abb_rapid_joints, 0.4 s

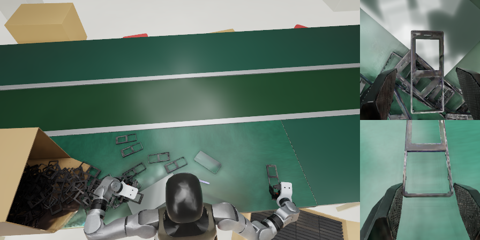R joints 14 -44 -53 34 17 15 58, 147 -474 54, 80 -12 -59, -16 -99 -1, 51. L joints 20 89 13 -7 -7 -27 -71, 164 253 80, 0 -31 -95, -92 38 -13, 62. Camera -130 23 1117, 57 -3 -82, -8 -100 -1
T_ROB_R: MoveAbsJ [13.7,-44.1,-53.0,33.9,16.8,15.2,57.8], vmax, fine, tool0;
T_ROB_R: g_MoveTo 50.9;
T_ROB_L: MoveAbsJ [19.8,88.7,12.5,-7.0,-7.4,-26.6,-71.1], vmax, fine, tool0;
T_ROB_L: g_MoveTo 62.1;

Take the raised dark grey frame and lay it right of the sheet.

T_ROB_R: MoveAbsJ [14.3,-44.3,-52.7,33.9,17.0,15.2,57.8], vmax, fine, tool0;
T_ROB_R: g_MoveTo 40.5;
T_ROB_L: g_MoveTo 62.5;
